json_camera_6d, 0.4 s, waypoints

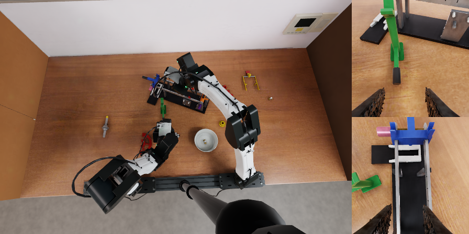R -3 -153 898, -44 2 90, 42 -88 22, 32. L -52 44 915, 4 -64 77, 100 5 -1, 41. Camera 949, 0 -31 -95
{"right": {"position": [-0.003, -0.153, 0.898], "rotation": [-0.794, -0.475, -0.380, 0.421, -0.880, 0.220], "gripper": 0.032}, "left": {"position": [-0.052, 0.044, 0.915], "rotation": [0.031, -0.768, -0.640, 0.999, 0.051, -0.013], "gripper": 0.041}}

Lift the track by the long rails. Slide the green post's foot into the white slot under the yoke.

{"right": {"position": [-0.006, -0.135, 0.916], "rotation": [-0.805, -0.456, -0.379, 0.364, -0.885, 0.291], "gripper": 0.031}, "left": {"position": [-0.069, 0.050, 0.937], "rotation": [-0.021, -0.752, -0.659, 0.999, -0.046, 0.020], "gripper": 0.041}}
